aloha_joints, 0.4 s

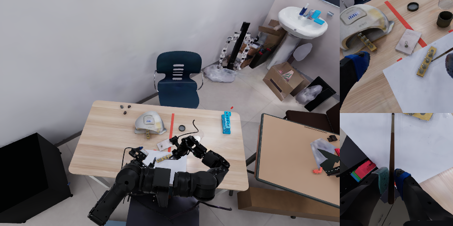R joints 43 33 -66 90 74 -5 -78, 216 -31 125, -21 33 -92, 64 -66 -39, 6. L joints 52 -32 -3 128 -12 -9 7, 205 128 195, 81 -39 -44, -49 -86 -13, 94. Camera -160 -11 1254, 53 3 -85, 11 -99 3
[0.899, -0.567, -0.052, 2.233, -0.204, -0.153, 0.117, 1.00, 0.758, 0.574, -1.151, 1.574, 1.283, -0.095, -1.356, 0.07]

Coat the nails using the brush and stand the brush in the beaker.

[0.899, -0.567, -0.052, 2.233, -0.204, -0.153, 0.117, 1.00, 0.745, 0.579, -1.168, 1.635, 1.206, -0.139, -1.289, 0.00]
